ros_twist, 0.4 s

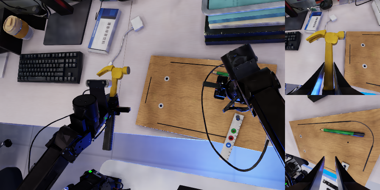R 333 -67 85, 14 40 -90, -7 -91 -41, 27. L 293 288 124, 67 15 -73, 4 -99 -16, 23. Camera 156 -177 830, 18 44 -88, 14 -90 -42

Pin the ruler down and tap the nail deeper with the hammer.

right_twist: {linear: {x: 0.064, y: 0.009, z: -0.001}, angular: {x: 0.14, y: 0.71, z: -1.31}}
right_gripper: {position: 0.028}
left_twist: {linear: {x: -0.003, y: 0.156, z: -0.058}, angular: {x: -0.16, y: 0.06, z: 1.04}}
left_gripper: {position: 0.000}
